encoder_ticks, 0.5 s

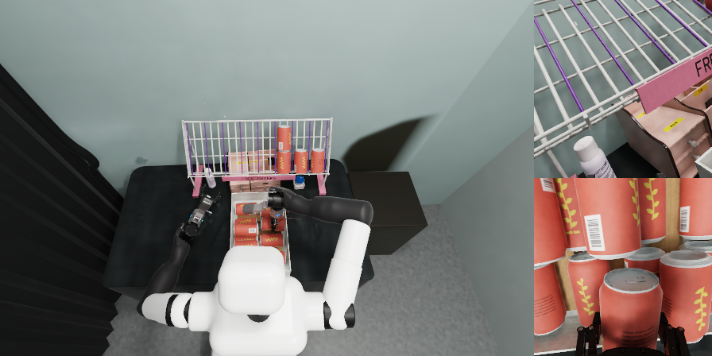R joints 106 22 -124 -92 67 51 30, 415 -50 122, 5 4 -100, 100 -5 4, 63. L joints -12 36 25 -80 -14 -7 1, 593 263 125, 96 -27 -11, -29 -87 -41, 72. Camera -101 -23 1324, 54 0 -84, 1 -100 0
3258,2297,637,1005,2813,2629,2393,63,1913,2452,2338,1133,1888,1970,2058,72

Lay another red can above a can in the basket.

3312,2444,717,970,2981,2679,2204,51,1913,2452,2338,1133,1888,1970,2058,72
